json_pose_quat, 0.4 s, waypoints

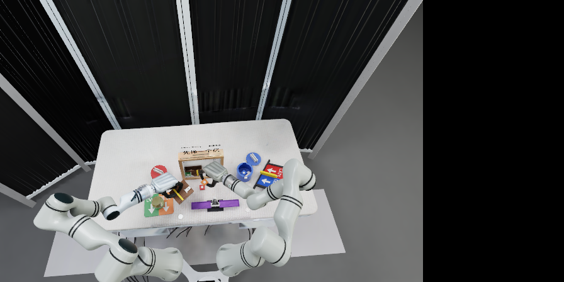R 356 -30 161, -26 58 -77, 79 59 18, 25, tips -16 97 109, -32 119 134, -29 87 77, -41 86 60, -60 81 54. L 305 102 162, -41 -53 -74, 64 -74 18, 7, tips 14 97 104, 40 106 133, 36 84 80, 49 85 63, 64 81 53. Camera -121 -46 1233, 55 -2 -83, -6 -100 -1
{"right": {"position": [0.356, -0.030, 0.161], "rotation": [0.256, -0.393, -0.855, -0.220], "gripper": 0.025, "thumb": [-0.016, 0.097, 0.109], "index": [-0.032, 0.119, 0.134], "middle": [-0.029, 0.087, 0.077], "ring": [-0.041, 0.086, 0.060], "little": [-0.060, 0.081, 0.054]}, "left": {"position": [0.305, 0.102, 0.162], "rotation": [0.200, 0.886, 0.296, -0.297], "gripper": 0.007, "thumb": [0.014, 0.097, 0.104], "index": [0.040, 0.106, 0.133], "middle": [0.036, 0.084, 0.080], "ring": [0.049, 0.085, 0.063], "little": [0.064, 0.081, 0.053]}}

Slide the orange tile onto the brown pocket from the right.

{"right": {"position": [0.362, 0.006, 0.172], "rotation": [0.255, -0.355, -0.873, -0.216], "gripper": 0.000, "little": [-0.060, 0.081, 0.055]}, "left": {"rotation": [0.199, 0.886, 0.296, -0.296], "gripper": 0.000}}
